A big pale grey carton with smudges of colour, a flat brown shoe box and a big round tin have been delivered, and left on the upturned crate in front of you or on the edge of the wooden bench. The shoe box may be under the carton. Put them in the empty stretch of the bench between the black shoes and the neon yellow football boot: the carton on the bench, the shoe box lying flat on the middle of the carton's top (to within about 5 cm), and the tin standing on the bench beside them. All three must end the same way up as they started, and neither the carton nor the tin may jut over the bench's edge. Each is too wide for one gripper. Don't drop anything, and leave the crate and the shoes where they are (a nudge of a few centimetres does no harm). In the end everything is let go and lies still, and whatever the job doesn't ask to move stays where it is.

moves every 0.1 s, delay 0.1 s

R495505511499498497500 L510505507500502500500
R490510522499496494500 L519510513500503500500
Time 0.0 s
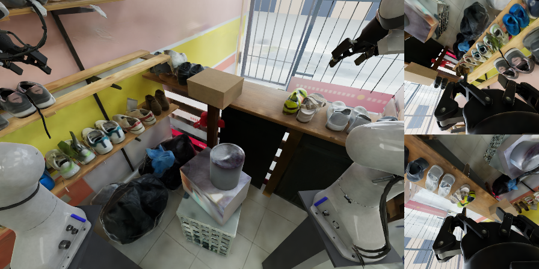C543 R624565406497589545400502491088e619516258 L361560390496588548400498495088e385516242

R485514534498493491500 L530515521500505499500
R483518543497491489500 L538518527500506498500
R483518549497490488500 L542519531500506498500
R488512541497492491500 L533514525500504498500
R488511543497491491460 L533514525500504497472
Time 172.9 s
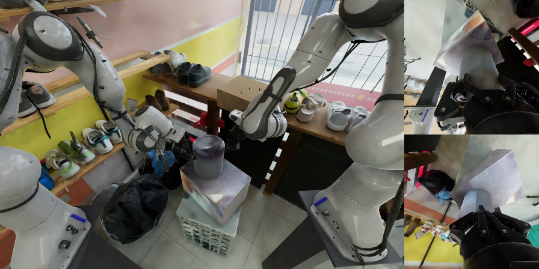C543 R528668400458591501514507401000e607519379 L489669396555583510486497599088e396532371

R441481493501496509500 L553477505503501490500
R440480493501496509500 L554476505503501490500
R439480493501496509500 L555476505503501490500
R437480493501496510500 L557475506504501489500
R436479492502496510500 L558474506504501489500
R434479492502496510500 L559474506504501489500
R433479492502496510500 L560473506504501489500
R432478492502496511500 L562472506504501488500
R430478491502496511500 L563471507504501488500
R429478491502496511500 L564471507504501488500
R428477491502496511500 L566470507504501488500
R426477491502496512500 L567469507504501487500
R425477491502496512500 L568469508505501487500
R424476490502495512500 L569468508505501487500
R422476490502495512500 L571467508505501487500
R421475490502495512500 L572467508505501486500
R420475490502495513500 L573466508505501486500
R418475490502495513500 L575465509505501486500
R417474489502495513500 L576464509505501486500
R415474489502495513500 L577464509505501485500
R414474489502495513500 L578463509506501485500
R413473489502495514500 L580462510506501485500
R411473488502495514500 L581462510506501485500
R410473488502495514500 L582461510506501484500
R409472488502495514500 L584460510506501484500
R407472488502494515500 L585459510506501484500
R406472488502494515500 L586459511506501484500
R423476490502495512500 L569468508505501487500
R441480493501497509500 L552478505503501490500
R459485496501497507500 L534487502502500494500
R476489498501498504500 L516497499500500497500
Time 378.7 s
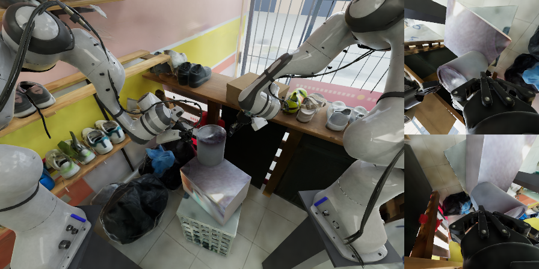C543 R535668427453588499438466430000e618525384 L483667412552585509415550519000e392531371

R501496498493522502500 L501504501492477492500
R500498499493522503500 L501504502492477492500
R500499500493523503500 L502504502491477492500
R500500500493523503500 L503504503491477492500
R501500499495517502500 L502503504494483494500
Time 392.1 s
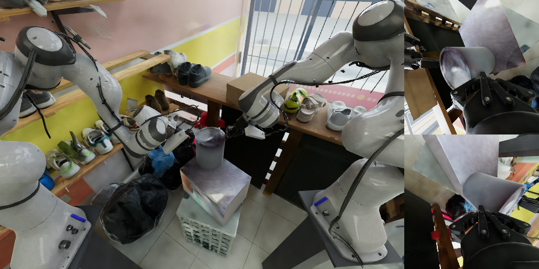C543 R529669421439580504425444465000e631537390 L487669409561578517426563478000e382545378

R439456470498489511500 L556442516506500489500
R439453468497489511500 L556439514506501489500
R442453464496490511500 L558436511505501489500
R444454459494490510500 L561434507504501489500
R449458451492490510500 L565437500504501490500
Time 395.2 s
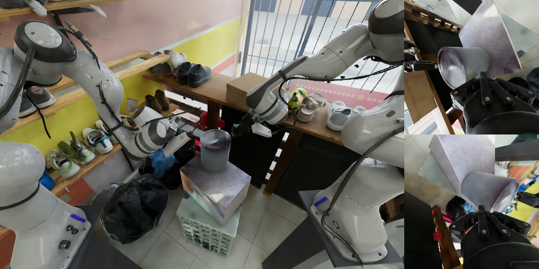C543 R535665419439579500426442466000e636532386 L489668401559579516424561476000e385542377

R508509503 L493504502
R509508502 L492503503
R509507502 L492503503
R509507502 L493502502
R508507502 L495500501
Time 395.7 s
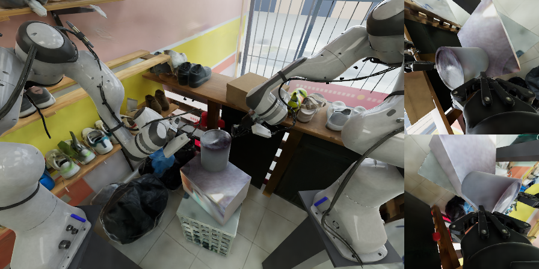C543 R535666419438579499426442465000e637534387 L488669402558580516424560476000e386542377

R507505502 L497499501
R505502502 L499498500
R503500502 L499499499
R501499501 L499499498
L499500498
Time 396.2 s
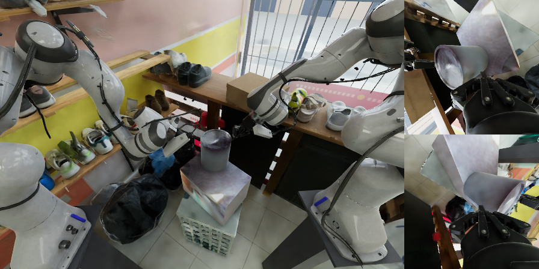C543 R537668419439579499427443464000e637534387 L487669402557580517423560476000e387541376

L499501498
L499501498
hold
hold
hold
hold
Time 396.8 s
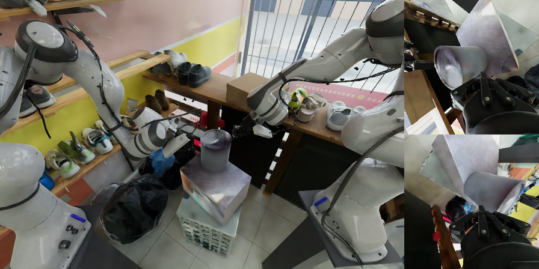C543 R537668420439579499427443464000e637534387 L487669402557580517423559477000e387541376

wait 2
R499499496 L509499502
R497500493500501499500 L516499503
R496500490 L521499504
R496500491 L519500505
R495500491 L517502505
R494500493 L514503506
R494500493501502498500 L513503506
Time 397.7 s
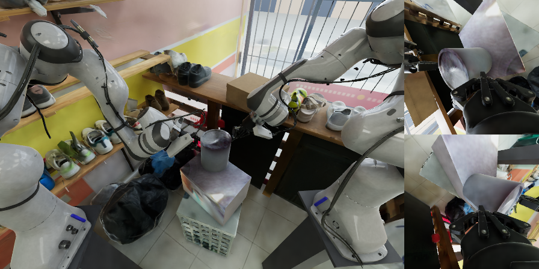C543 R536668418439579498427442464000e637534387 L492668402558580517424560478000e390541376

R494501494501503498500 L513504506
R494501494501503498500 L511504505
R495501494500503498500 L511504504497500502500e516497496
R494501493500503499500 L513504504497500501500e517497495
R493501493499503499500 L513502504
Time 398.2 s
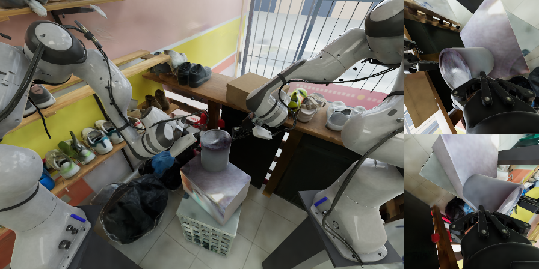C543 R536668417439580498427443463000e636534387 L495669403557580518423560477000e394541375

R493500493499503499500 L513500504
R493500493499503499500 L513500504
R493500493499503499500 L513499504
R493500493499503499500 L513499504
R492500493 L513499504
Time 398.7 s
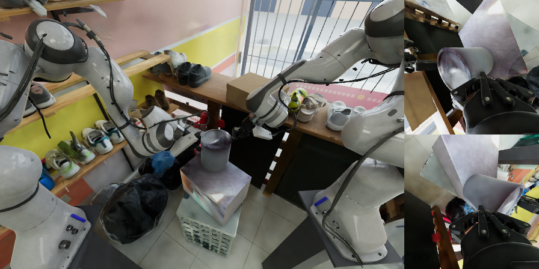C543 R536669417440580499426444463000e636534387 L495669403556581517422558476000e396539374

R492500493 L513499504
R492499493 L513499503
R493499493 L513499503
R493499493 L514499503
R493499493 L514499503
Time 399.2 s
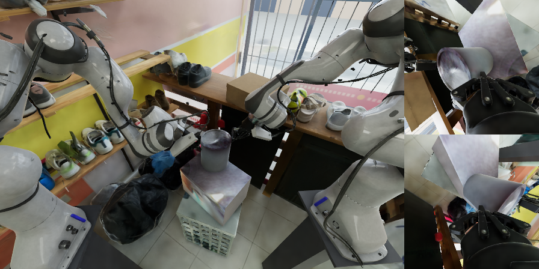C543 R536669416441581501424445465000e635534387 L495669403556581517422558476000e396539374

R493499493 L514499503
R493499494 L514498503
R493499494 L514498503
R493499494 L514498503
R493499494 L514498503
R493499494 L514498503
R493499494 L514498503
R474488483497496505500 L530480509502501494500
R454477472495493509500 L547461514505501490500
R449466467494492509500 L554446514506501489500
R444455462494491510500 L562432514507501488500
R450451456493491510500 L566427510507500488500
R454449451492491509500 L570425505506500488500
R460455447491491509500 L576430502505500489500
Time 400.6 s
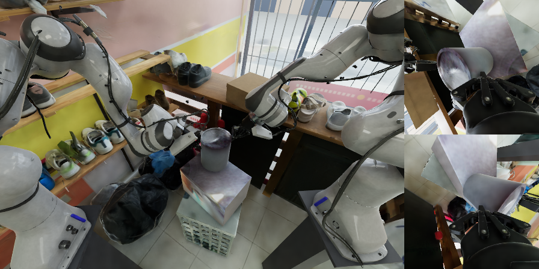C543 R536665416441581502424445466000e636531386 L495666402556581518422558477000e397536372

R463462445490490509500 L580437501505500489500
R465469446490490509500 L582444502505500490500
R465473448490490509500 L582449505504500490500
R465475450491490510500 L582452507505500490500
R465475451491490510500 L583454508505500489500
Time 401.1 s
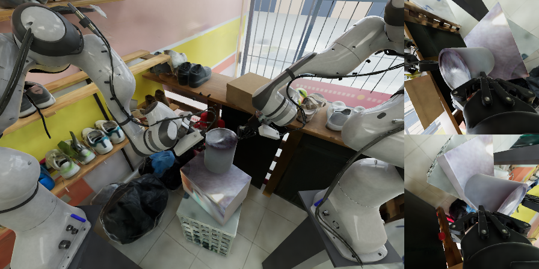C543 R542662410442581500423445468000e639526381 L501660396555582517421557477000e402530368

R465474449492489510500 L583454506505499489500
R500500500500500500500 L500500500500500500500
R500500500500500500500 L500500500500500500500
R490498505 L490502505
R489497504 L489503505
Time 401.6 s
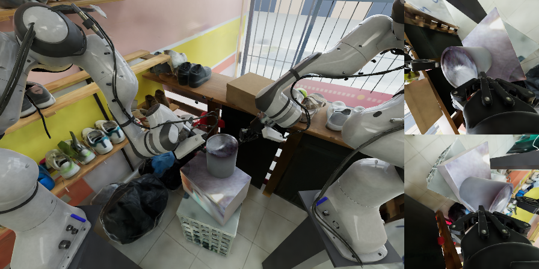C543 R543661404441581496424443468000e641525379 L501662393553583516420555477000e405530366

R489498504 L491502504
R491498503 L492502501
R492498503 L494502500
R492498503 L494502499
R492498503 L494502499
R493499502 L495502499
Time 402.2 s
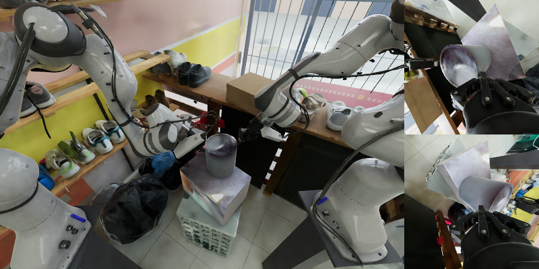C543 R542661404441581496424443468000e641525379 L500662395553583517420555477000e405530367

R494499501 L496501498
R496499501 L498501497
R497500501 L500501497
R497500501 L501500497
R497500501
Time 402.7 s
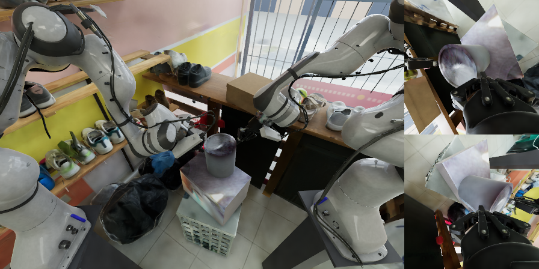C543 R541661405441581496424443468000e640525380 L498663394552584516420555476000e403529367

R497500501
R497500501
R497500501
R497500501
R497500501
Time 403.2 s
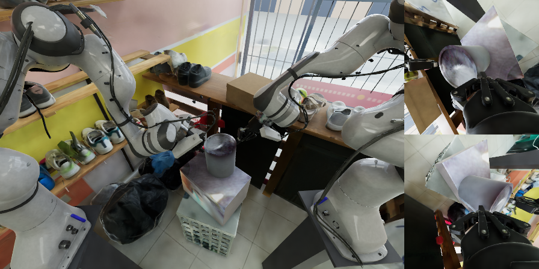C543 R541661405441581496424443468000e640525380 L498663394553584516420555477000e403529367

R497500501
R497500501
R512500505 L494501498
R526500510 L487501496
R533500512 L484501495
R532514514501499498500 L487514496500499502500
R526528513502499495500 L492527496499499505500
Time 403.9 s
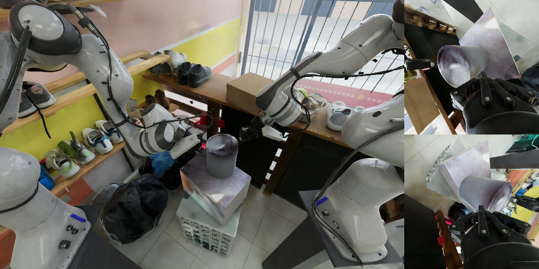C543 R544661406441581496424443469000e641525379 L495663393552584515419554476000e402530368

R520541512503499492500 L498539496499499506500
R515549514504500490500 L502548496499499508500
R512550516505500490500 L505549498499499508500
R512547517505501491500 L507545501499499507500
R513541517504501493500 L507538503499499506500
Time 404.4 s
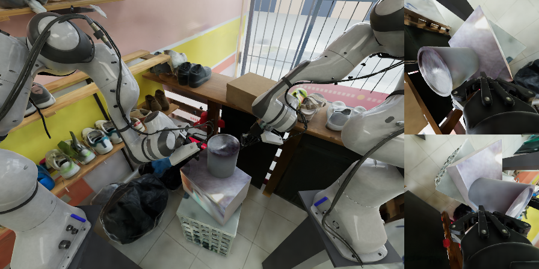C543 R548674407449586496419450468000e635529384 L492676390546588512415547475000e407534368

R514529517503502495500 L506527505500498504500e528515495
R515525516503502496500 L505523506500498504500
R516522516503502496500 L505520505500498504500
R517521515503502496500 L505518504500498503500
R516519513503502496500 L506516503500498502500
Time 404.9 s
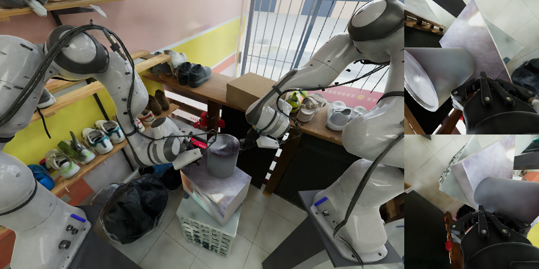C543 R548683408453588497417455467000e628535389 L493684390541591510413542475000e415538367

R515518513503502496500 L505516503500497502500
R515517512503502496500 L505516503500497502500
R516517512502502496500 L505516504500497502500
R516517512502502496500 L505515503500497502500
R515514512502502497500 L505512503500497502500
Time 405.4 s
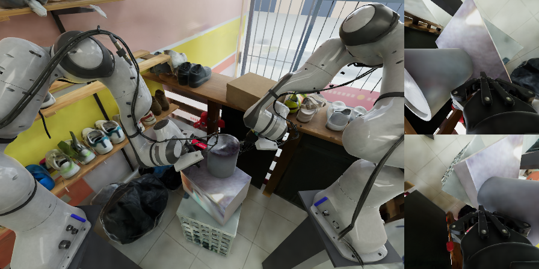C543 R548687409456590498416458467000e625538391 L493688389539592510412540475000e418540366

R515510511502502497500 L504510504500497501500
R515508511502502498500 L504507504501497501500
R515506510502502498500 L504506504501497501500
R515506510502502498500 L503506504501497501500
R515506510502502498500 L503505504501497501500
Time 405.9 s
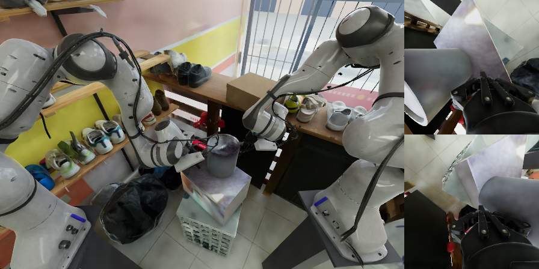C543 R548689410457590498415458467000e624539392 L493690389538592510411539475000e419541366

R513505508 L503505503500497501500
R509504505 L503503502
R505502502 L502502501
R502500501
hold
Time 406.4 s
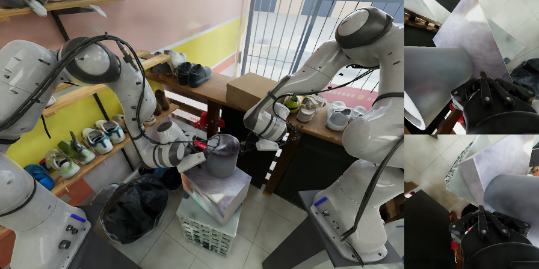C543 R552690412458591500414461468000e624539392 L494691390537592511412539473000e422542365

L498500500
hold
hold
hold
hold
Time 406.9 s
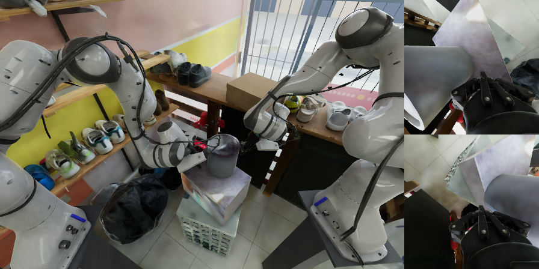C543 R552691412458591500414461468000e624540392 L494691390537592511412538473000e422542365

R499499499
R499499498
R498499498
R493500495 L506500502
R489502493 L512501503
R487503492 L516501504
R490503495 L514501504
R491503496 L513503503
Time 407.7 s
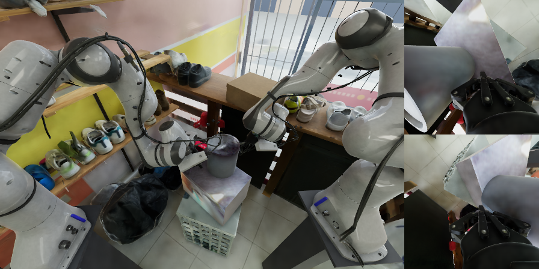C543 R550690411457590499415459467000e624540392 L496691391537592510412539472000e423542364

R491503497 L512504503
R490503498 L512504504
R490504498501502498500 L512504504502500500500
R488504497 L512504504
R485504495 L515504505
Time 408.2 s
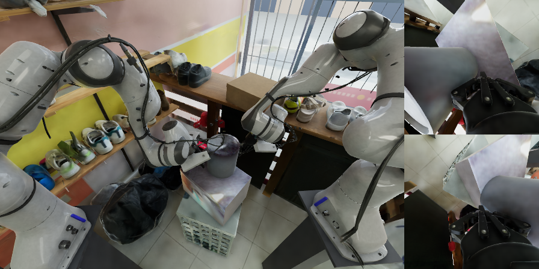C543 R548691410458591500414460468000e623541393 L499691391537592510412538473000e425543363

R484504495 L515503505
R484503495 L515502504
R484503494 L516501504
R484503494 L516501504
R484503494 L516501504
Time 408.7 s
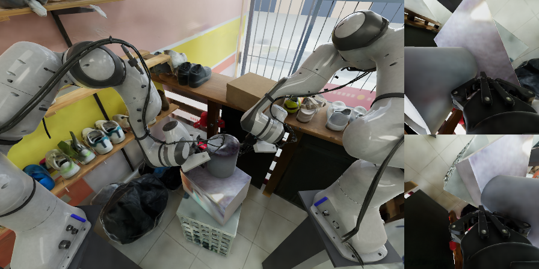C543 R549691410458591501414461468000e623542393 L499692391536593511411538473000e426543362

R484503494 L516501504
R484503494 L516501504
R484503494 L516501504
R484503494 L516501504
R484503494 L516501504
R484503494 L516501504
R484503494 L516501504
R484503494 L516501504
R478499491498499501500 L522493505502500496500
R472494487497497503500 L527485507503500494500
R460487482497496505500 L540473512504500492500
R448481478496495507500 L554461517506501489500
R444475476496495507500 L558453518507501488500
R440469474496494507500 L561445520507501488500
R440466473496494507500 L560443521508501488500
R440464472496494507500 L559440520508501488500
R440464469495494507500 L559440517507501489500
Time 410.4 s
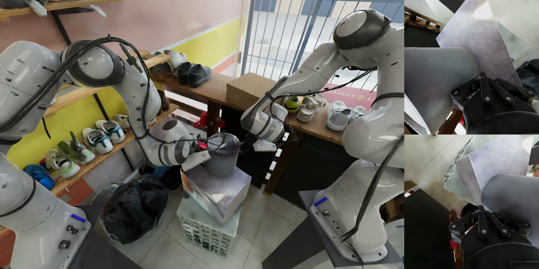C543 R549690412458591503413461468000e623540392 L499690392537592511412539473000e425542363

R440466466494494507500 L559441516507501489500
R440469464494494507500 L559444515507501489500
R440472464494494507500 L559447514506501489500
R439474463494494507500 L559450514506501489500
R438476463493494507500 L558451514506501489500
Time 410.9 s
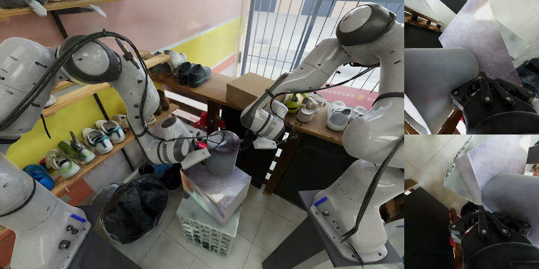C543 R548687413458591504413462468000e622538391 L499687393537592512412539473000e425540362

R437476463493494507500 L557452514506501489500
R437476463494494507500 L556452515506501489500
R436476464494494507500 L555452515506501489500
R435476464494494507500 L555452515506501489500
R435477464494495507500 L554452515507501489500
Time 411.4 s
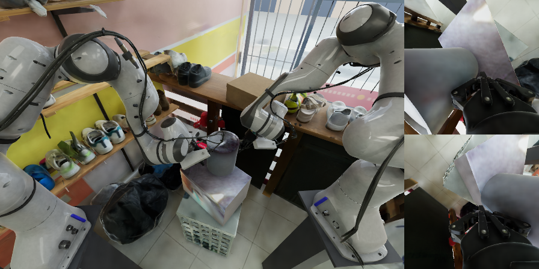C543 R547686412458591503414461467000e622537391 L498687392537592511412539473000e424539362

R434477464494495507500 L554452516507501489500
R434478463494495507500 L553452516507501488500
R434478463494495506500 L552452516507501488500
R433479463494495506500 L552452516507502489500
R433480463494495506500 L551453518508502489500
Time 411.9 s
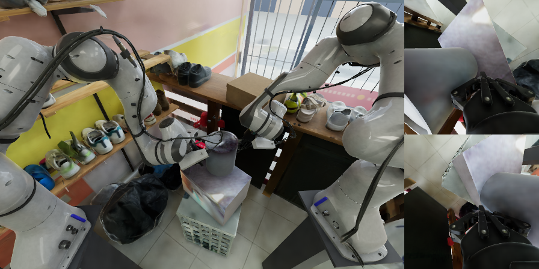C543 R545685411457590503414460467000e622537391 L497687391537592511412539472000e423539363

R433479465494496506500 L551453518508502489500
R433479466495496506500 L552453518509503489500
R433479467495496506500 L552453518509503489500
R433480467495496506500 L552453518509503489500
R433480467495496506500 L552452519509503489500
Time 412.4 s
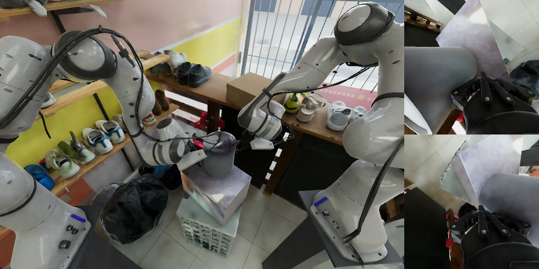C543 R543685410457590502415460467000e620537391 L494687390537592511412538471000e421539363

R434480468495497506500 L553452519509503489500
R434480468495497506500 L553452520509504489500
R434480468495497506500 L553452520509504489500
R434480468495497506500 L554452520509504488500
R434480469495497506500 L554452520509504488500
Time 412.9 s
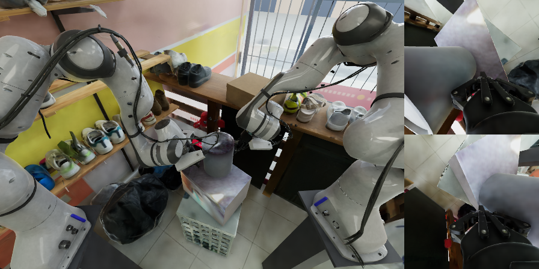C543 R541685409457590501415460467000e619537391 L492687389537592511412538471000e420539364

R435480469496497506500 L554452520509503488500
R435481469496497506500 L555453520509503489500
R436481469496497506500 L555453520509503489500
R437482469496497506500 L556453520509503489500
R437485470496497506500 L557456521509503489500
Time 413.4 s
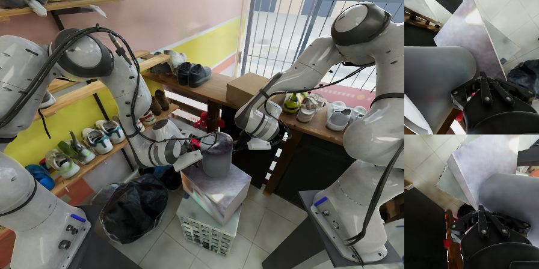C543 R539685409457590501415460467000e617537391 L490687389537592510412538471000e418539365

R437488470496497506500 L558459522509503489500
R437491470496497506500 L559462522509503488500
R437494471495497506500 L559466523509503488500
R438496471495497506500 L559468523509503488500
R440497471496496506500 L560470523509503489500e507505498
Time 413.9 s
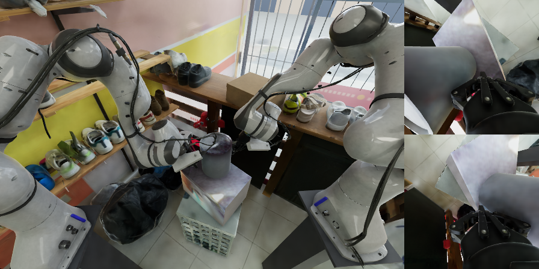C543 R538686408457590501415459467000e617538392 L489688388537592510412538471000e418539366

R445498472496497505500 L557473520508503489500e508505498
R450499474496497504500 L553477519507503490500
R471505484498498502500 L532490512505501494500
R492511494499500499500 L510502504503500498500
R491508495 L510500505503500498500
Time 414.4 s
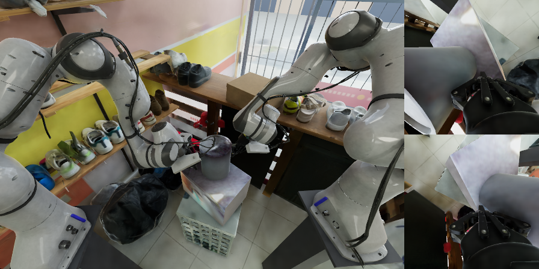C543 R538689407457590500414459469000e616541393 L489690388537592509412538473000e418541367

R489506497 L509500505503500498500
R487503498 L508500505503500499500
R486502498 L507500504
R486502498 L507500504
R486502498 L507500504
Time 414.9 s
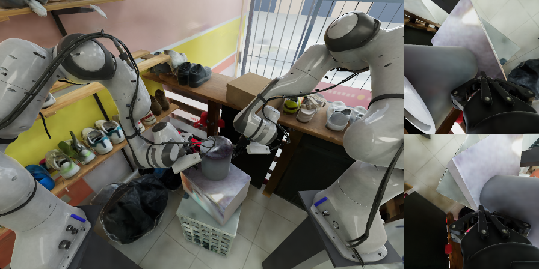C543 R539690406458591500414459469000e616542393 L490690388538592510412539473000e418541367

R486502498 L507500503
R486501497 L507500503
R485501497 L507500502
R485501497 L506500501
R484500496 L505499501
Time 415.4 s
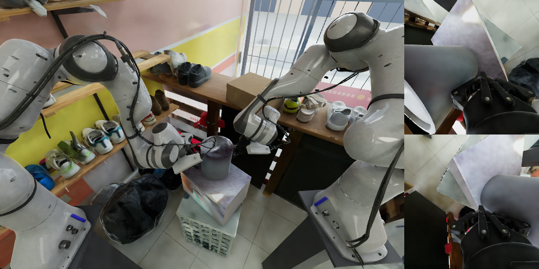C543 R540691406458591500414460469000e616542393 L490691389538592512412540474000e419542366

R484500496 L505499500
R484500496 L505499500
R484500496 L505499500
R484500496 L505499500
R484500496 L505499500
R484500496 L505499500
R484500496 L505499500
R484500496 L505499500
R470490490499498503500 L525484506502500496500
R455479483499496505500 L545468513504501493500
R449470480498495506500 L554455516505501491500
R443460476498495507500 L563442518506501489500
R450456472497494507500 L569437516506500489500
R456453465496494507500 L574434513505500490500
R465458456494494507500 L583437506504500490500
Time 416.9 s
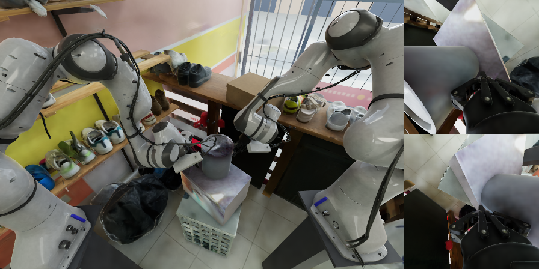C543 R540689409459591502414461468000e616540393 L491689390538591513412541474000e419541366

R472463449493494508500 L590442501504500490500
R476470444492494508500 L594447496503500490500
R478473443493493508500 L595451495503500490500
R475475441494493508500 L592454493502500490500
R472474440495493508500 L588455491502500491500
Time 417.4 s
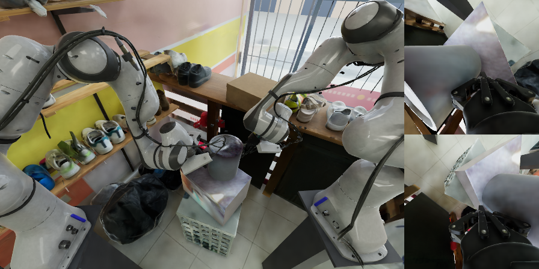C543 R552686402459591500413461469000e625536390 L503684385540591515413542475000e427538359

R461474437495494509500 L576456487502500491500
R452474434495494510500 L567456484502500491500
R435474435495494511500 L551456484503500490500
R421474439495494511500 L538456486504501490500
R407474448495495512500e462512510 L525456494504500490500
